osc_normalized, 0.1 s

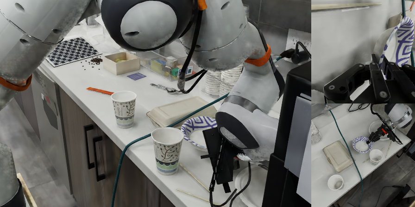R 595 31 57, 17 80 -58, 8 57 81, 13. Camera -17 -593 620, 49 75 -44, 84 -54 0

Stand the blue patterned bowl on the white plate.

[0.003, 0.000, 0.003, 0.000, 0.000, 0.000, 0.69]
